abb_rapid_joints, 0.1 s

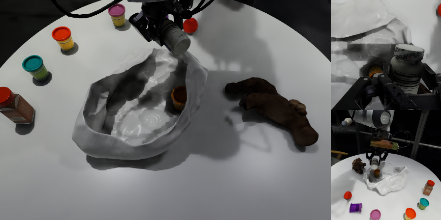R joints -3 35 6 -102 5 132 -43, 626 55 177, -12 13 -99, -66 74 17, 49. Camera 1008 52 563, -46 0 -89, -1 100 0
MoveAbsJ [-3.3,35.0,6.5,-102.0,4.8,131.6,-43.1], vmax, fine, tool0;
g_MoveTo 48.6;

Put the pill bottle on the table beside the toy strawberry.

MoveAbsJ [-3.3,34.7,6.6,-102.5,4.9,131.8,-43.2], vmax, fine, tool0;
g_MoveTo 8.9;
